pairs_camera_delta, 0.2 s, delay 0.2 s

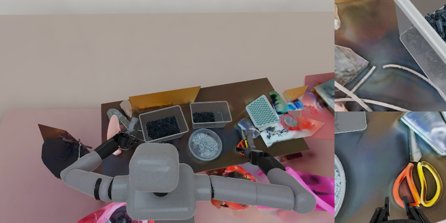R 500 253 1253, 4 3 100, 100 6 -5, 26. L -239 217 1346, 10 22 97, 95 27 -16, 5. Camera 1284, 0 -50 -87

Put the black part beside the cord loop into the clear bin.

R: position x=-1 y=+0 z=+0 grip=+1 | L: position x=+3 y=-12 z=-31 rotation rx=+2.9 ry=+1.6 rz=+0.2 grip=-5
